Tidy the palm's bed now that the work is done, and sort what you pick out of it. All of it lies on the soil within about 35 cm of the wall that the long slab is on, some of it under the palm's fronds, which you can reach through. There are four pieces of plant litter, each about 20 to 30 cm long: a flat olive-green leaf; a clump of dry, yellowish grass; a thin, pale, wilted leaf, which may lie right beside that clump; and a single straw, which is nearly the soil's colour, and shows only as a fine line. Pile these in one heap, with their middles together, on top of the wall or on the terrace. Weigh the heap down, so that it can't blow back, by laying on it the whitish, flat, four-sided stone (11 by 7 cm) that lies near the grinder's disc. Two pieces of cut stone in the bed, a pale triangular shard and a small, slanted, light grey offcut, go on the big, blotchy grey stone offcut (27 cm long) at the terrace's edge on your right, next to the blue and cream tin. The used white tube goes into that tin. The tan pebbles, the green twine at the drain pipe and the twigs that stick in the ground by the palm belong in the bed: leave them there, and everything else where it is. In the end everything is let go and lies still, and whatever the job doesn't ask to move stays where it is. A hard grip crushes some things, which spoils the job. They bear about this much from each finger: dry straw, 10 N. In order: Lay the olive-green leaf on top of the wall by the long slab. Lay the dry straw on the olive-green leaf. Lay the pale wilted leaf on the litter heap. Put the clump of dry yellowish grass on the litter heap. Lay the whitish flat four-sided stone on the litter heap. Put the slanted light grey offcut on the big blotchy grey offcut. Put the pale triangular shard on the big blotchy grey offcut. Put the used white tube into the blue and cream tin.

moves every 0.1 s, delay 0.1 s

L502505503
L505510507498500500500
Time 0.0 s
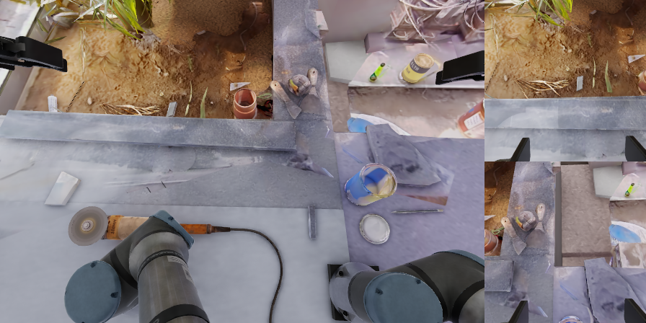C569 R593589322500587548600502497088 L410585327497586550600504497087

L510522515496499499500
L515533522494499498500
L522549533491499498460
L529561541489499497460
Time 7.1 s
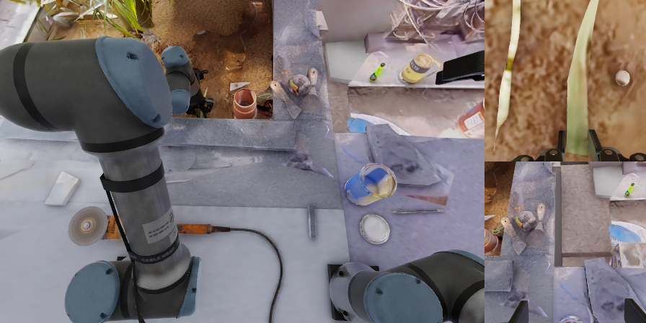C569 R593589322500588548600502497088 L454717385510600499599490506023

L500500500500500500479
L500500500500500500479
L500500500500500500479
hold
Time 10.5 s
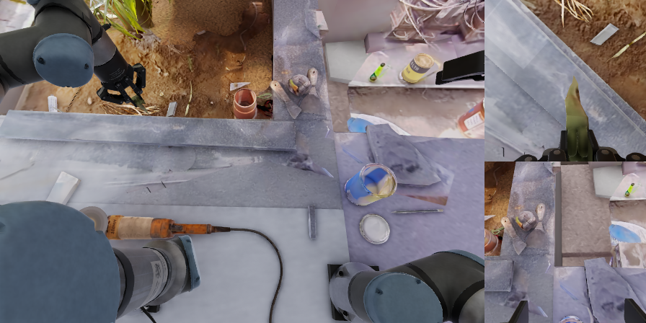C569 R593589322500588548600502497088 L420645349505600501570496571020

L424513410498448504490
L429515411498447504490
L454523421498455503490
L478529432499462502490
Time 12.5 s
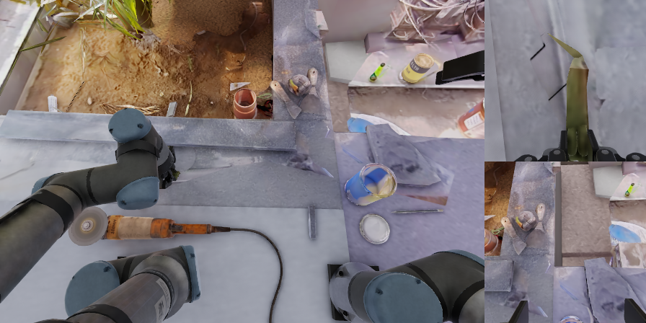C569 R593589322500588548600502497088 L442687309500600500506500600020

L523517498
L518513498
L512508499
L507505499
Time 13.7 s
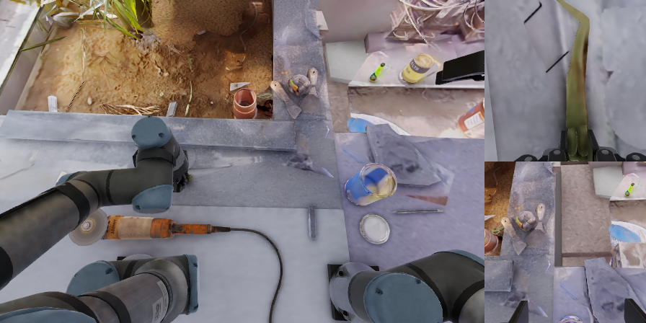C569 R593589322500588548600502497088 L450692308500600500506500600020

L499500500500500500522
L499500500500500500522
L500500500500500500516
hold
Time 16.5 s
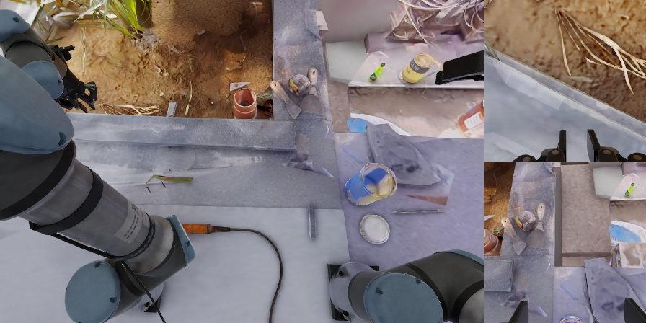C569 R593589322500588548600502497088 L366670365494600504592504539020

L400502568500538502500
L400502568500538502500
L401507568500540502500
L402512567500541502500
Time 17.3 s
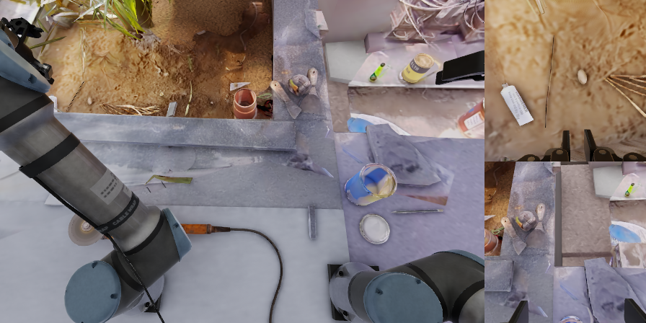C569 R593589322500588548600502497088 L320675397494599508597508477017

L470573523500507500500
L481572516501504500500
L489562511
L494551507
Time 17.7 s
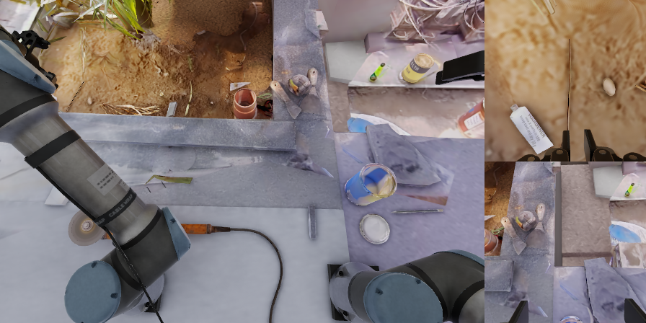C569 R593589322500588548600502497088 L312692403494599509595508469017

L496538505
L498527503
L498518502
L499511501
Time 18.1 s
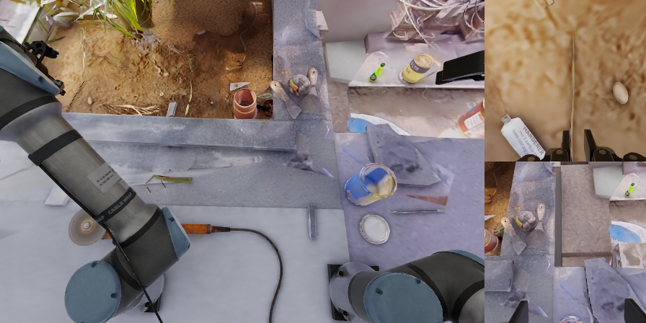C569 R593589322500588548600502497088 L311702404494599509594508468017

L499506501
L500504501
L500502501
hold
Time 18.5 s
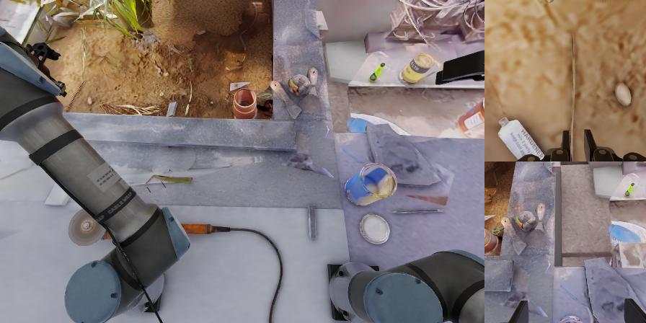C569 R593589322500588548600502497088 L310703404494599509594508468017

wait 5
L500506501
L500512502500501501500
L499523505501502502500
L499533507502504502500
L499536507501504502500
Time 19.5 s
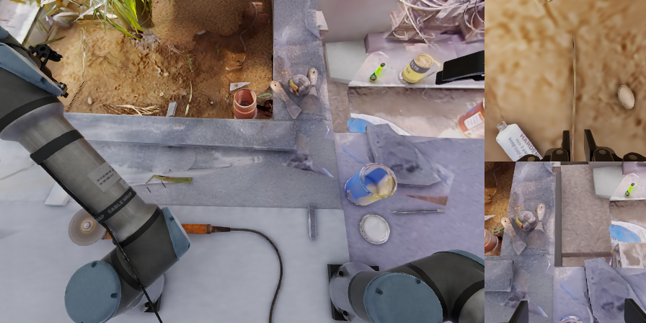C569 R593589322500588548600502497088 L310706405494599510594509468017

L499537505501503501500
L500530504
L499523503
L499516502
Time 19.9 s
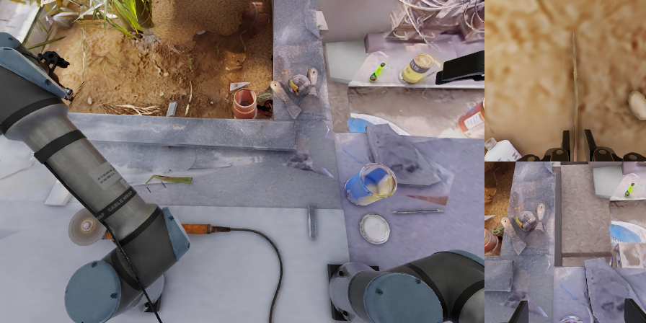C569 R593589322500588548600502497088 L310715407493599511593510465017

L499512501
L500509501
L500507501
L500505501
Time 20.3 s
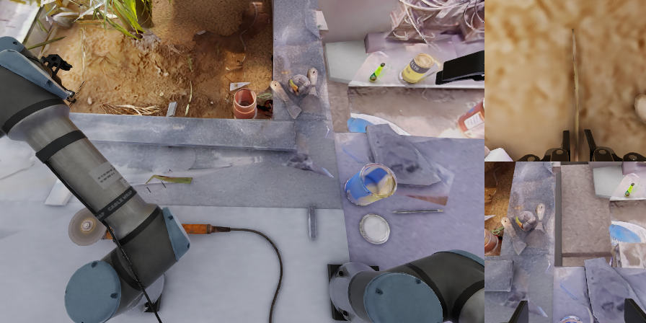C569 R593589322500588548600502497088 L310718407493599511593510465017

L500504501
L500503501
hold
hold
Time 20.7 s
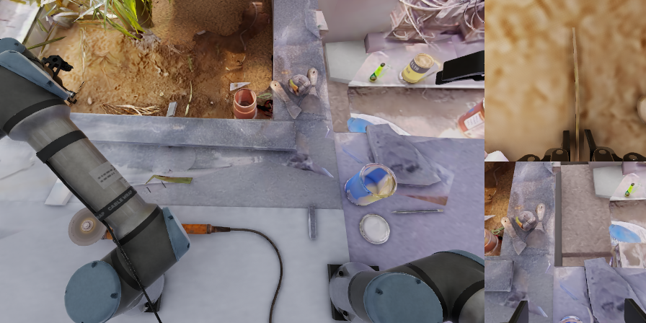C569 R593589322500588548600502497088 L310719407493599511593510465017

hold
hold
hold
hold
hold
L500501500
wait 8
L500502499
hold
hold
hold
L500502499
L500502499
L500502499
L500502499
L501502499
L501502499
L501502499
L501502499
L501502499
L501502499
L501502499
L501501499
L501501499500500500485
L501501499500500500485
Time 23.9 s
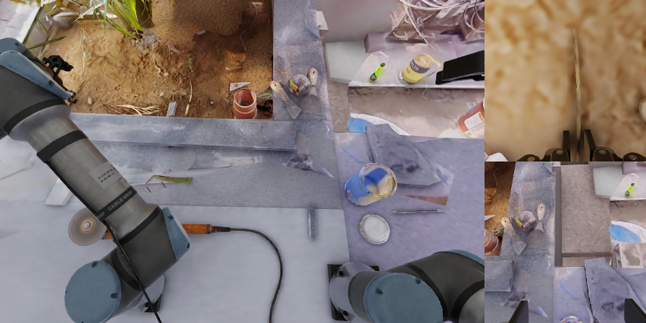C569 R593589322500588548600502497088 L309719408493599511593511465017

L501501499500500500485
L501501499
L501498497
L501498497
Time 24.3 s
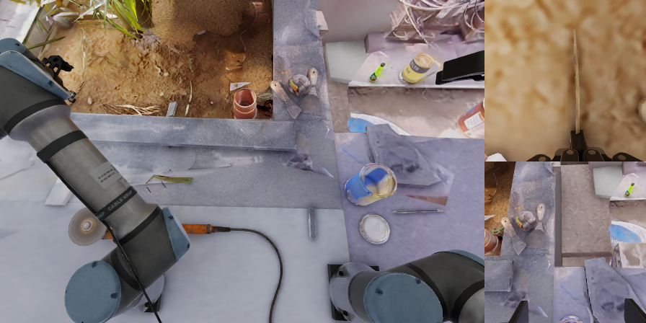C569 R593589322500588548600502497088 L310719408493599512593511465002

L501498497
L501498498
L500498498
L500498499
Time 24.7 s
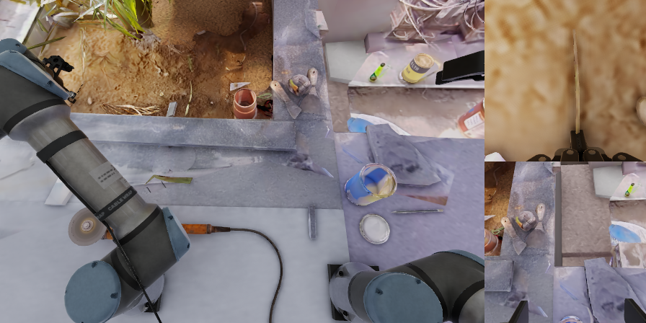C569 R593589322500588548600502497088 L310719407493599511593511465002

L500498499
L499498500
L499498500
hold
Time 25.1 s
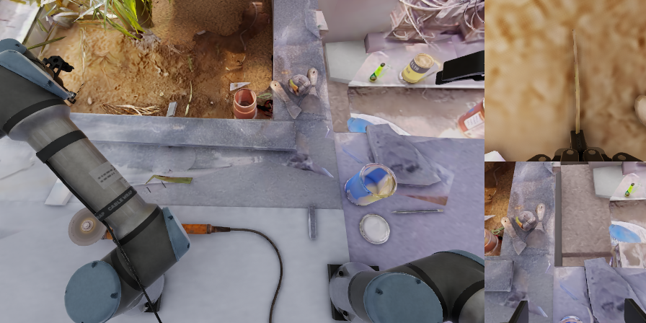C569 R593589322500588548600502497088 L310719407493599511593511465002

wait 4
L500493501
L500487501
L500473501
L500462501
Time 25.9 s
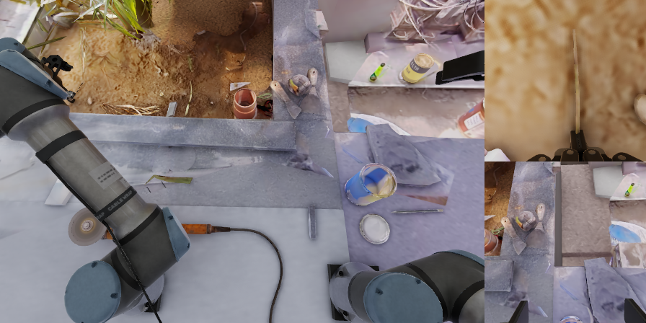C569 R593589322500588548600502497088 L310718407493599511593511465002

L500460500
L500461500
L500469500
L500476500
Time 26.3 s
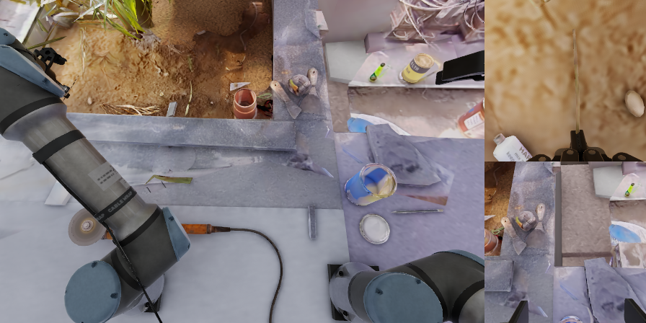C569 R593589322500588548600502497088 L310709407493599511593511465002

L500485500
L500491500
L500495500
L500497501
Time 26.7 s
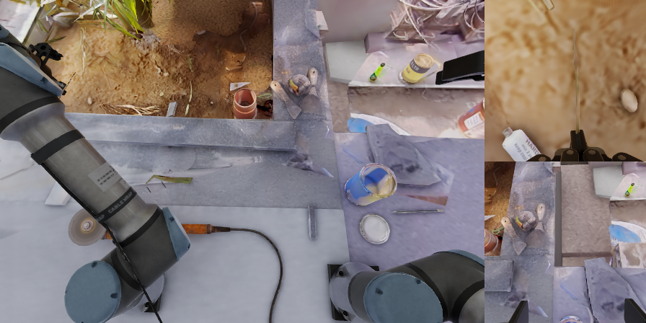C569 R593589322500588548600502497088 L310705407493599511593511465002

hold
hold
hold
hold
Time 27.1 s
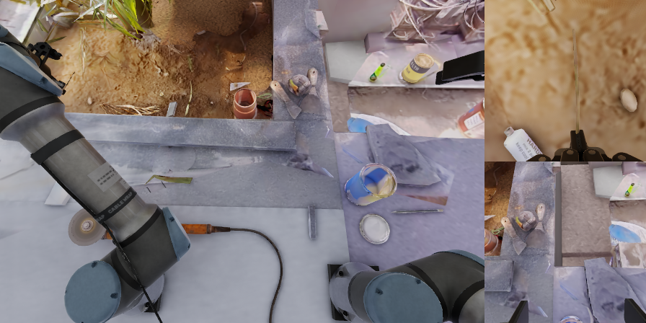C569 R593589322500588548600502497088 L310704407493599511593511465002

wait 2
L501494500
L501487500
L501470500
L500455500
L502433498
L504415496
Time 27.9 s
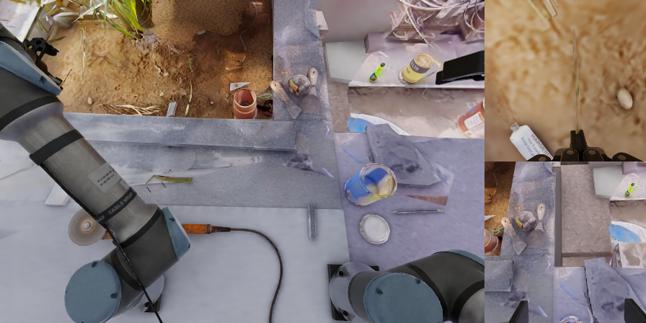C569 R593589322500588548600502497088 L310698407493599511593511465002

L521410483
L536411471
L557432454
L574455441
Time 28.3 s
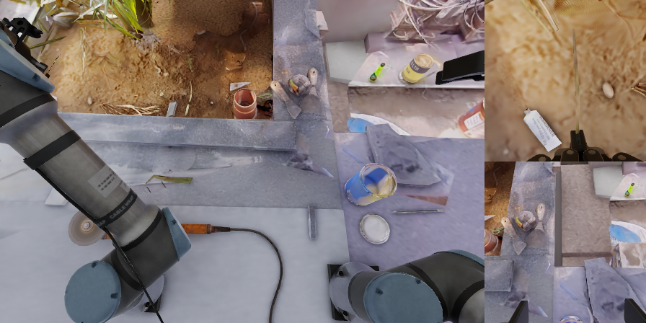C569 R593589322500588548600502497088 L312679405493599512593511465002

L585474432
L591488427
L594495424
L595499423
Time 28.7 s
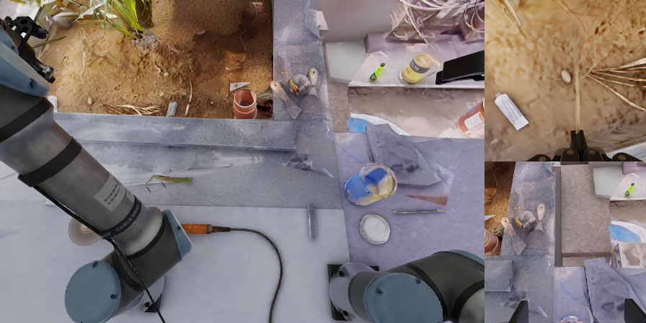C569 R593589322500588548600502497088 L333668389493599511593511465002

L596501422
L596502422
L596502422
L596502422
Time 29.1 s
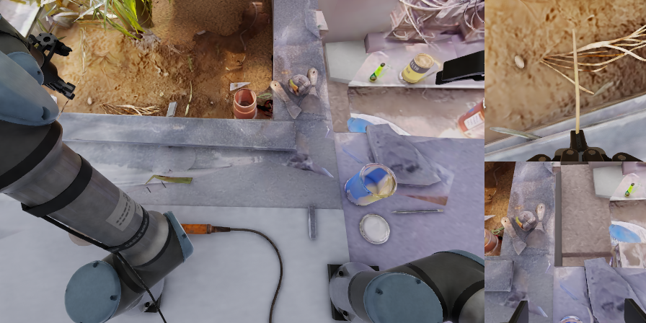C569 R593589322500588548600502497088 L356667371493599512593511465002

L596502422
L596503422
L596503422
L596503422
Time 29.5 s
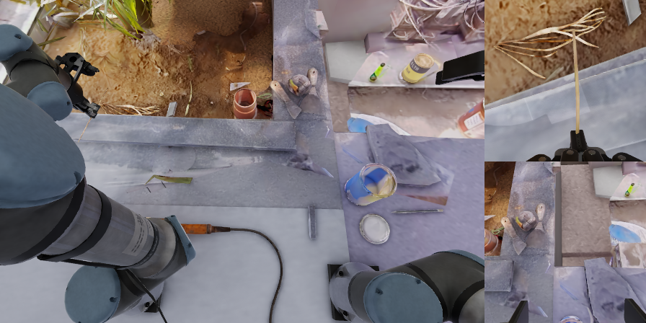C569 R593589322500588548600502497088 L376667355493599512593511465002

L596503422
L595503422
L595504421
L595505421
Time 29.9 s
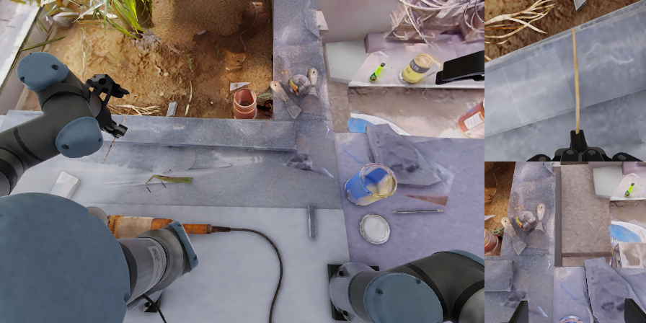C569 R593589322500588548600502497088 L400667337493599512593511465002

L591515425
L586524428
L566541444
L547554459
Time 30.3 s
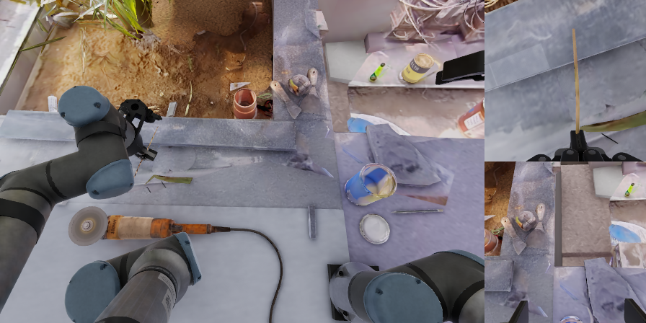C569 R593589322500588548600502497088 L425669317493599512593511465002

L528555475
L515553485
L507543491
L503534495
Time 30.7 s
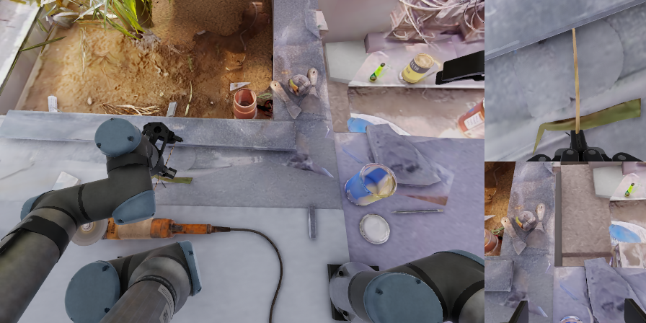C569 R593589322500588548600502497088 L434682310493599512593511465002

L502526497
L501520498
L501514498
L501509498
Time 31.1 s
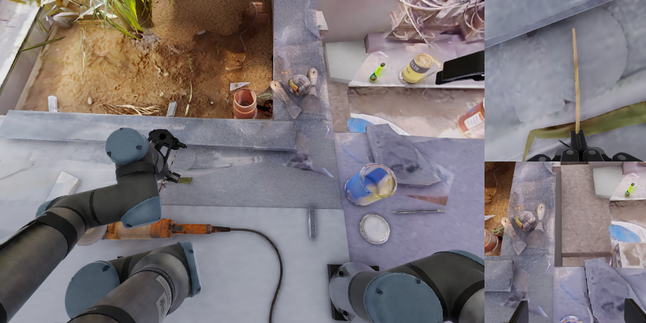C569 R593589322500588548600502497088 L434688309493599512593511465002

L500506498
L500503498
L500502498
L500502498
